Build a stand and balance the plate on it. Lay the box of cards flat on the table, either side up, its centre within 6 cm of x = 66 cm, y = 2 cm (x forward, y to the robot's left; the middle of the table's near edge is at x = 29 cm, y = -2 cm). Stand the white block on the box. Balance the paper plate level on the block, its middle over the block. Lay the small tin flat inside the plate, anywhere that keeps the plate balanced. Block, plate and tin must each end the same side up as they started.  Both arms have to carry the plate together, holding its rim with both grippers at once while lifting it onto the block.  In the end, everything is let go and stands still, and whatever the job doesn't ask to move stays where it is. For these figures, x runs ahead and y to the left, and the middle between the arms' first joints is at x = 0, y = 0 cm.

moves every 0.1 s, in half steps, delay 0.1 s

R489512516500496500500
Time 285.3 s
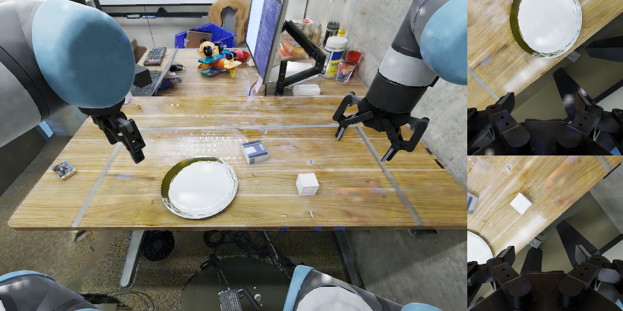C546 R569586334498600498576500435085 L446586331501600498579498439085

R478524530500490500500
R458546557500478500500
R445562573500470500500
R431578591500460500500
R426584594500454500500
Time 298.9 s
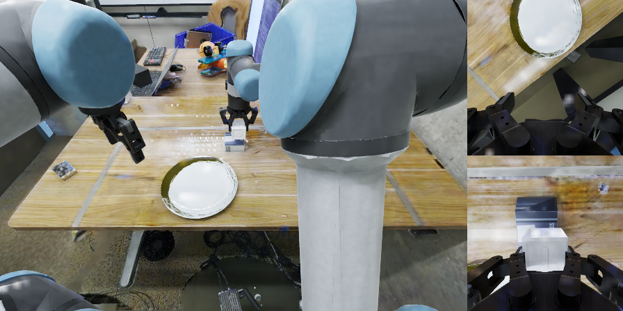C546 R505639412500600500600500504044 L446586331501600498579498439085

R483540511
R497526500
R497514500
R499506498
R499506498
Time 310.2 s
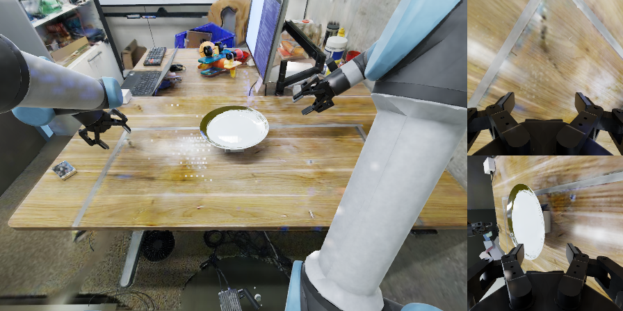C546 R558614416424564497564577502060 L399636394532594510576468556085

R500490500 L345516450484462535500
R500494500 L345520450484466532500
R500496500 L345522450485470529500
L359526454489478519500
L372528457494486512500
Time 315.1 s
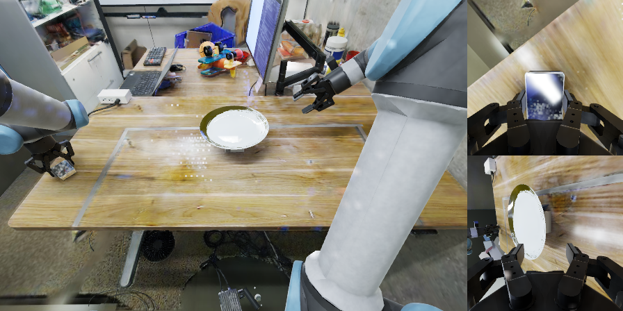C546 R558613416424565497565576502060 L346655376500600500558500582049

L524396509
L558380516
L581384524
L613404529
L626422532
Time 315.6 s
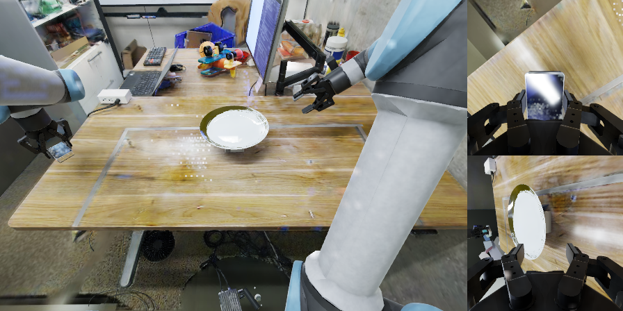C546 R558613416424565497565576502060 L354634378500600500558500582049

L640446534
L644458536
L648474535
L648482535
L648490535
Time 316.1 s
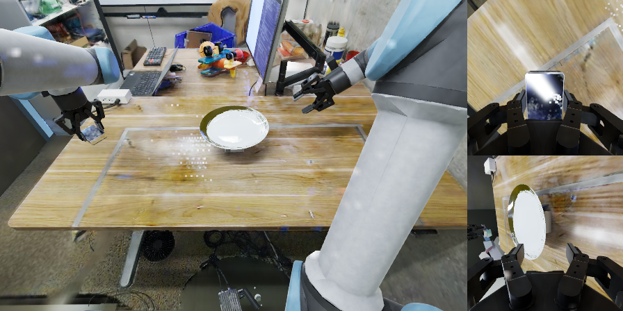C546 R558613416424565497565576502060 L388621387500600500558500581049

L648496535
L650500534
L650502534
L650502534
L648502535
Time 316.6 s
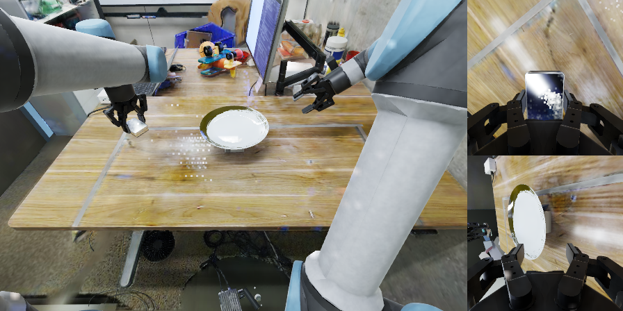C546 R558613416424565497565576502060 L421620395500600500558500581049

L649504537
L649504537
L649506537
L649508537
L649514537
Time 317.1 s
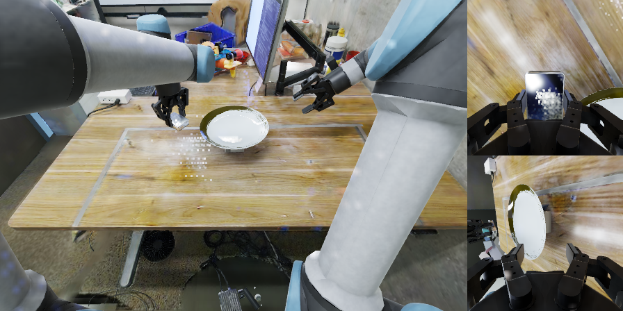C546 R558613416424565497565576502060 L455620403500600500558500581049

L649518537
L642524535
L637526534
L617534528
L602538525
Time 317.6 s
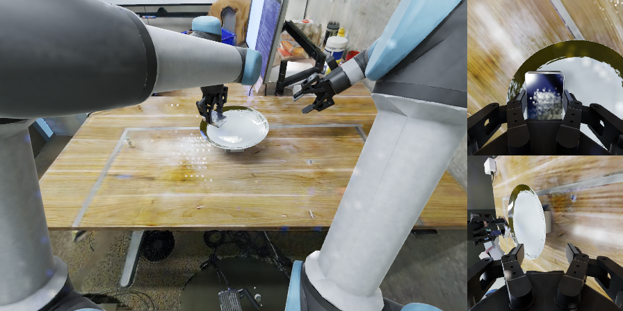C546 R558613416424565497565576502060 L486623411500600500558500581049

L573546517
L557550515
L530548507
L515542503
L503526500
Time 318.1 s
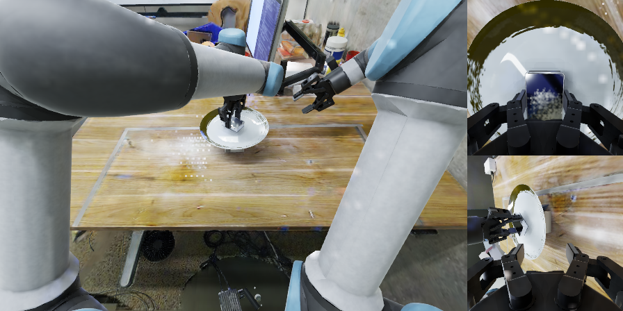C546 R558613416424565497565576502060 L500631414500600500558500581049

L502516499
L502510499
L502508499
L502508499
L502508499
L500506500
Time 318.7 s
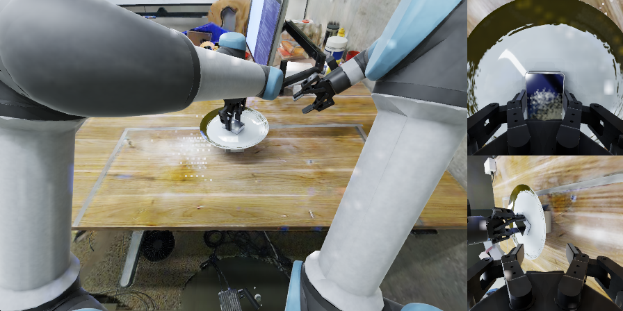C546 R558613416424565497565576502060 L500634414500600500558500582049

hold
hold
hold
hold
L500500500500500500529
L500500500500500500529
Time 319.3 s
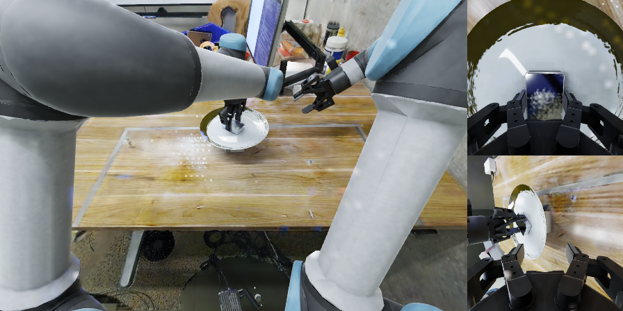C546 R558613416424565497565576502060 L500634414500600500558500582049

L500482500500500500529
L500464500500500500522
L500428500500500500510
L500404500
L501388502
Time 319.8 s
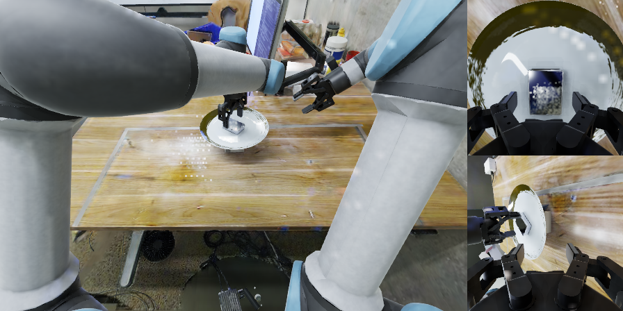C546 R558613416424565497565576502060 L500627414499600499558501582078

L501390502
L501408502
L500424500
L500456500
L500474500
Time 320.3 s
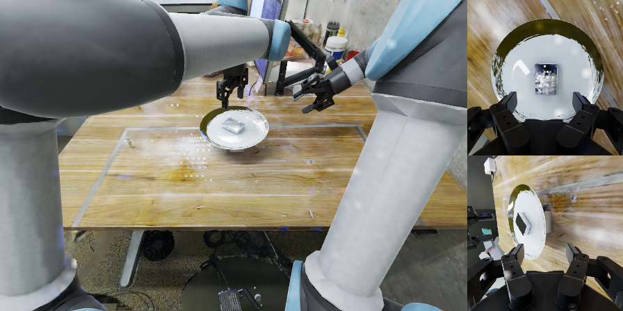C546 R558613416424565497565576502060 L500609414499600499558501582079

L500490500
L500490500
L501492502
L500496500
hold
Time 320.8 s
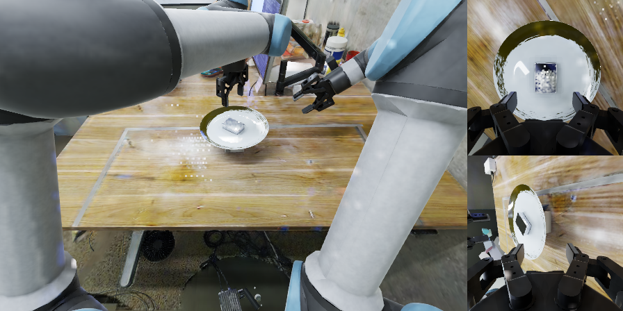C546 R558613416424565497565576502060 L500607414500600500558501582079

hold
hold
hold
hold
hold
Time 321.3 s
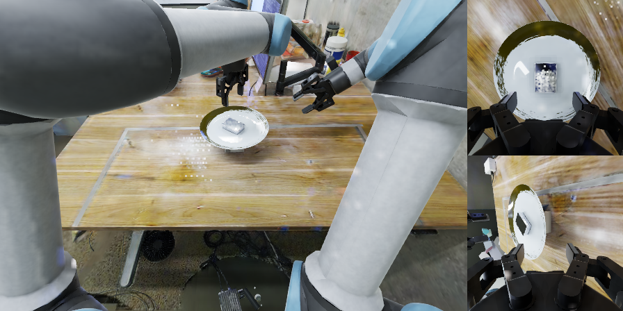C546 R558613416424565497565576502060 L500607414500600500558500582079

hold
hold
hold
hold
hold
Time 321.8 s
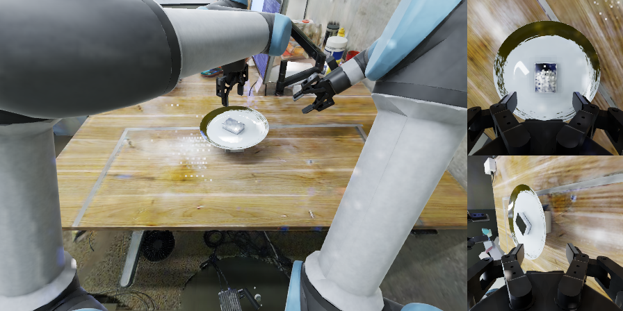C546 R558613416424565497565576502060 L500607414500600500558500582079

hold
hold
hold
hold
hold
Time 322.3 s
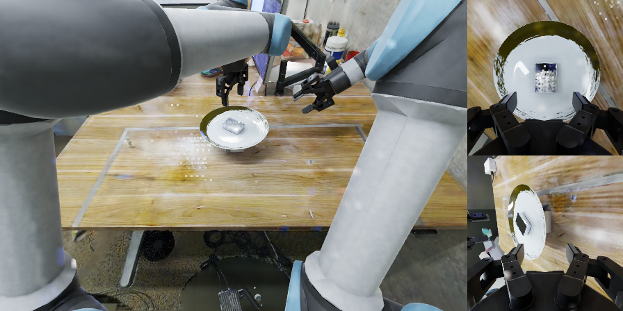C546 R558613416424565497565576502060 L500607414500600500558500582079

done
